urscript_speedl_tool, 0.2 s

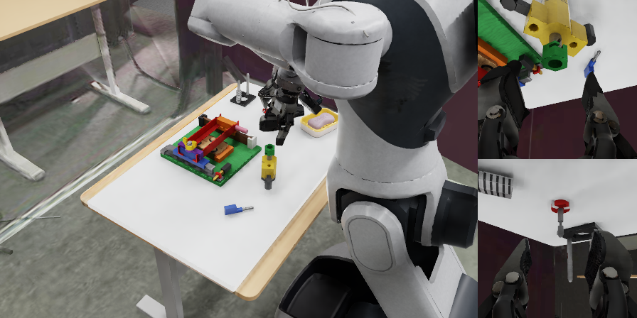R 110 817 1301, -19 87 46, -92 0 -39, 55. L 99 734 985, -23 97 -12, 44 -1 -90, 54. Camera 883, 0 64 77, 100 0 0

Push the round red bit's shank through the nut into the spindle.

speedl(in_tool([-0.016, 0.003, 0.035, 0.00, -0.03, 0.00]), a=5) # right
rq_move(188) # right
speedl(in_tool([0.000, 0.000, 0.000, 0.00, 0.00, 0.00]), a=5) # left
rq_move(138) # left
